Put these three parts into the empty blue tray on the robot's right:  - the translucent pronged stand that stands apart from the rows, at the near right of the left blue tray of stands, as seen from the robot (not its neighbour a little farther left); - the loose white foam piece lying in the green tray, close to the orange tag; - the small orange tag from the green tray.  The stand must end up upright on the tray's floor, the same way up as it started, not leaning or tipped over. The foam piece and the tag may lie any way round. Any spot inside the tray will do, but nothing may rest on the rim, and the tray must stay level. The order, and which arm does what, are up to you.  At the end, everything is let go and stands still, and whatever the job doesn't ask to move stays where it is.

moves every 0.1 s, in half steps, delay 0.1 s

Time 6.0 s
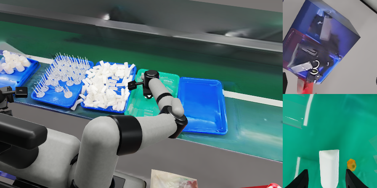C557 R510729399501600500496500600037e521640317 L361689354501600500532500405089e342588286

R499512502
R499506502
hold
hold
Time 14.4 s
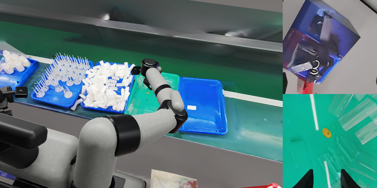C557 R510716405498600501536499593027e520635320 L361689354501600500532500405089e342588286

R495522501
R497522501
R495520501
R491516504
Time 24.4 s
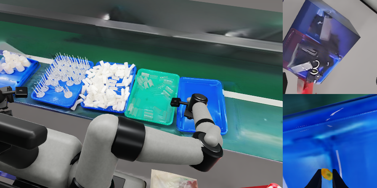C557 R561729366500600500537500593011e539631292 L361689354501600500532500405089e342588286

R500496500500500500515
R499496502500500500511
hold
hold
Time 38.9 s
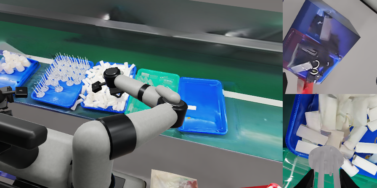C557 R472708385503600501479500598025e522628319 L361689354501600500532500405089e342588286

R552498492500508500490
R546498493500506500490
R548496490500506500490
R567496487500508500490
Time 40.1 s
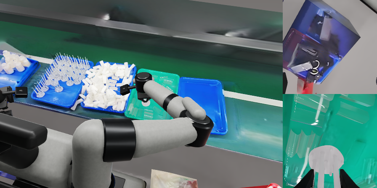C557 R506708379505600501495499600025e534621303 L361689354501600500532500405089e342588286

R547500489500506500490
R544502489499506502490
R550500491501506503490
R569500486500510500490
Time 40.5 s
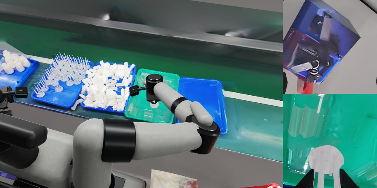C557 R517709377505600501499499600025e536619298 L361689354501600500532500405089e342588286

R552502487498508499490
R543500491500506500490
R549500492502506501490
R564500487502510501490
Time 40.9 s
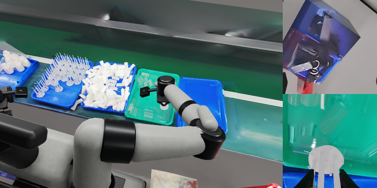C557 R528709375506600501504499600025e538617295 L361689354501600500532500405089e342588286

R549500488500510500490
R544502489502506501490
R552500492501506503490
R564500487501508503490
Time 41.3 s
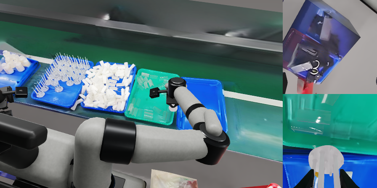C557 R539709373506600501509499600025e539616292 L361689354501600500532500405089e342588286

R550500486500508500490
R542502488500508500490
R549502492502508501490
R566500491502508501490
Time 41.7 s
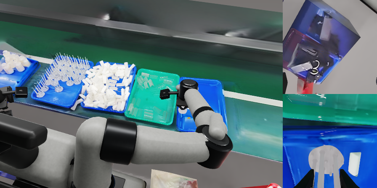C557 R551709370508600500515499599025e539616290 L361689354501600500532500405089e342588286

R545500492502506501490
R541502490502506501490
R547504491502506501490
R551504493502508501490
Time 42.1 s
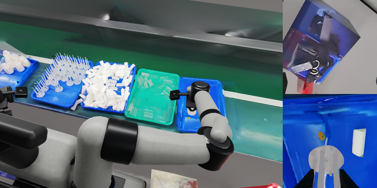C557 R563710368508600500520498598025e540617289 L361689354501600500532500405089e342588286

R544518494502506501490
R533528496502504501490
R524530496
R505530503
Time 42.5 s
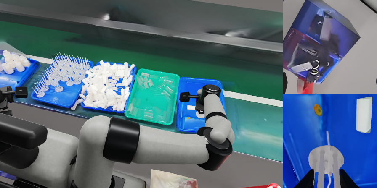C557 R572714365509600499525499597025e540620290 L361689354501600500532500405089e342588286

R498526508
R496524507
R497520505
R498516508
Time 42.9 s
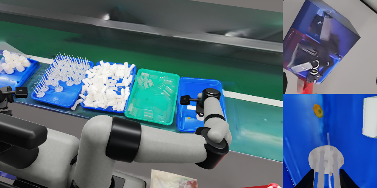C557 R573719365508600499525499597025e540623292 L361689354501600500532500405089e342588286

R497512510
R495512509
R496510507
R497510505
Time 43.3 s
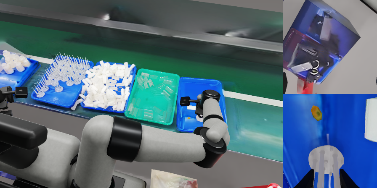C557 R573721365508600499525498597025e539625292 L361689354501600500532500405089e342588286

R496508507
R496504507
R496502507
R498500508
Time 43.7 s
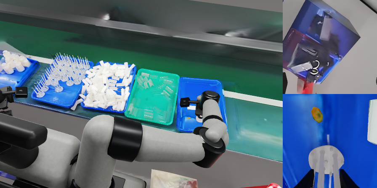C557 R573722365508600499525498597025e539626293 L361689354501600500532500405089e342588286

R496498507
R495498509
R496498507
R496498507
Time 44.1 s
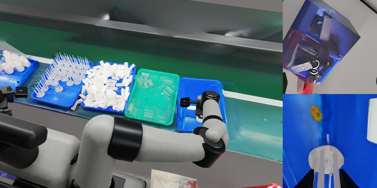C557 R573722365508600500525498597025e539626293 L361689354501600500532500405089e342588286

R497498505
R498498503
hold
hold
R500500500500500500530
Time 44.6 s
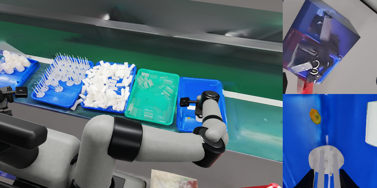C557 R573722365508600500524498597025e539626293 L361689354501600500532500405089e342588286

R500500500500500500530
R500500500500500500521
hold
hold
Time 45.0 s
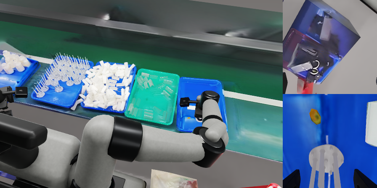C557 R573722365508600500524498597054e539625293 L361689354501600500532500405089e342588286

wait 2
R500458500
R500416500
R507382504
R516382496
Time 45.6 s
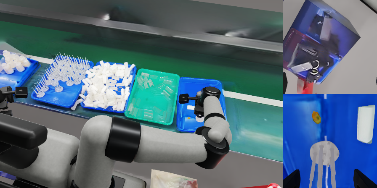C557 R572709367507600502523496597054e540620290 L361689354501600500532500405089e342588286

R511434490
R503482490
R498508487
R497510489
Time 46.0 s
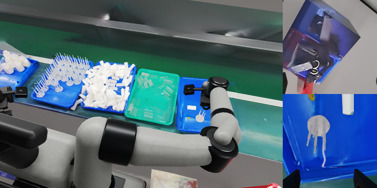C557 R574699367509600503523495597054e540613287 L361689354501600500532500405089e342588286

R498508492
R498508492
R497506493
R498504496
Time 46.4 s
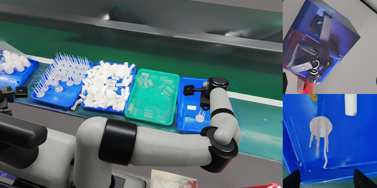C557 R573700367509600502524496597054e540613287 L361689354501600500532500405089e342588286

hold
hold
hold
hold
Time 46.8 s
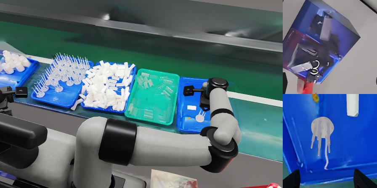C557 R573700366508600501524497597054e540613287 L361689354501600500532500405089e342588286

hold
hold
hold
hold
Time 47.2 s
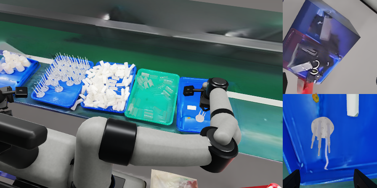C557 R573700366508600501524497597054e540613287 L361689354501600500532500405089e342588286

hold
hold
hold
hold
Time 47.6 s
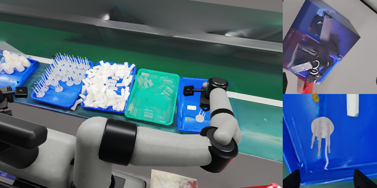C557 R573700366508600501524497597054e540613287 L361689354501600500532500405089e342588286

done
